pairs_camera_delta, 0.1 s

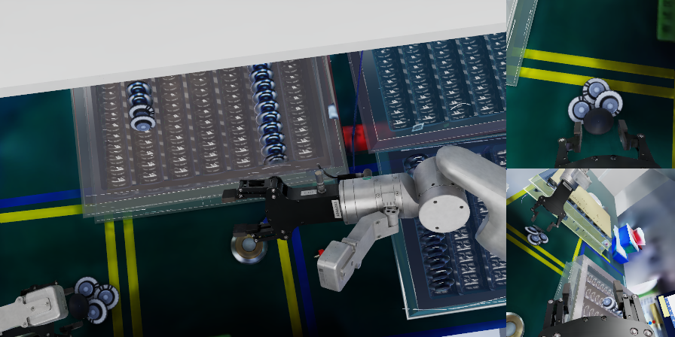R -17 59 835, -97 12 22, -23 -80 -56, 53. L -285 217 964, 53 0 85, 33 92 -21, 46. Camera 1021, 0 -22 -98

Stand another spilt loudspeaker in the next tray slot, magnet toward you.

R: position x=+0 y=+0 z=+0 | L: position x=+3 y=+0 z=+4 rotation rx=+0.1 ry=+0.1 rz=+0.3 grip=+1
